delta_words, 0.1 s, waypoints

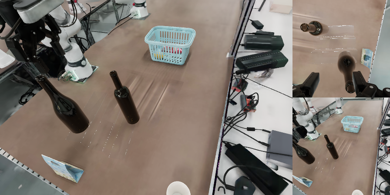R -312 263 396, 0 100 1, -25 1 -97, 63. Camera 742, -8 75 65, 99 11 0

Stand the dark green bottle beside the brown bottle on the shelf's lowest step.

R left 36 up 6 near 12 ccw 1
